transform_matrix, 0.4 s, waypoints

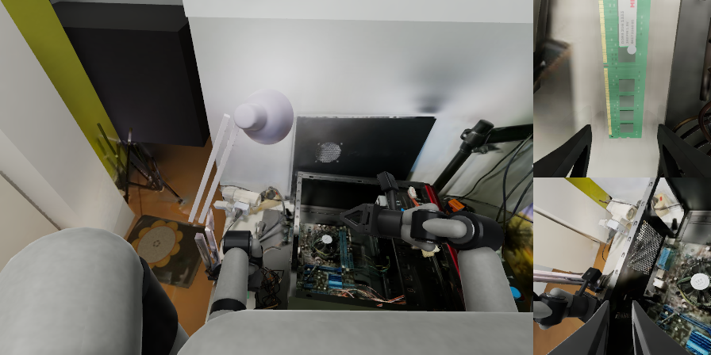R 439 -126 277, 52 66 -54, 27 -73 -63, 18. L 365 134 26, -2 0 -100, -1 -100 0, 52. Base. Camera 66 60 803, 69 1 -72, 1 -100 0
right matrix: 0.812 0.269 0.517 0.439 -0.178 -0.730 0.660 -0.126 0.555 -0.629 -0.545 0.277; gripper: 0.018
left matrix: 1.000 -0.006 -0.016 0.365 -0.006 -1.000 0.003 0.134 -0.016 -0.003 -1.000 0.026; gripper: 0.052
base: 0.000 0.000 0.000

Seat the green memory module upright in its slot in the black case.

right matrix: 0.811 0.268 0.520 0.439 -0.183 -0.729 0.660 -0.127 0.556 -0.630 -0.542 0.277; gripper: 0.020
left matrix: 1.000 -0.006 -0.016 0.364 -0.006 -1.000 0.003 0.132 -0.016 -0.003 -1.000 0.015; gripper: 0.045
base: -0.001 0.000 -0.001
